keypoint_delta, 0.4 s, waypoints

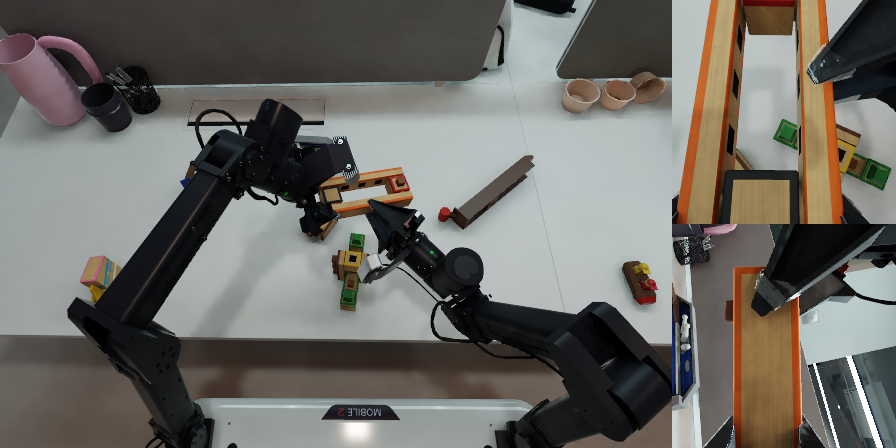R 37 643 360, -70 -15 70, 20 -98 -2, 31. L -37 622 372, 53 83 20, 26 7 -96, 67. Camera 865, -4 89 46, 100 4 0

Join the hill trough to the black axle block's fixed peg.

R499501500498516501506480499 L500500500489497540510503462
